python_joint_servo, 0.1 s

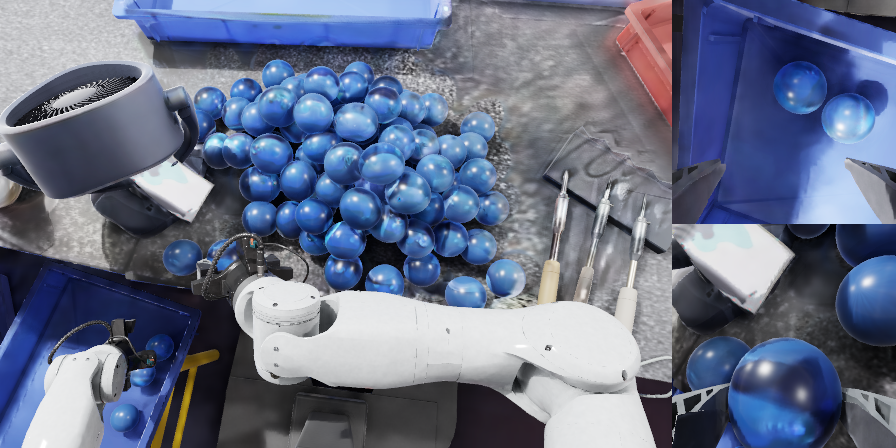R joints -34 -77 -4 -105 113 -1 -57, 328 200 64, 42 54 -73, 33 -84 -43, 65. L joints 122 -65 -101 -84 71 1 -46, 158 455 -218, 15 22 -96, -98 -11 -18, 78. Camera 212 5 765, 28 4 -96, 14 -99 0
right.servo_j([-0.587, -1.343, -0.071, -1.840, 1.975, -0.018, -1.003])
right.gripper.move(0.065)
left.servo_j([2.132, -1.129, -1.757, -1.462, 1.237, 0.016, -0.794])
left.gripper.move(0.078)

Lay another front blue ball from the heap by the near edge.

right.servo_j([-0.593, -1.347, -0.080, -1.823, 1.965, -0.021, -0.993])
right.gripper.move(0.046)
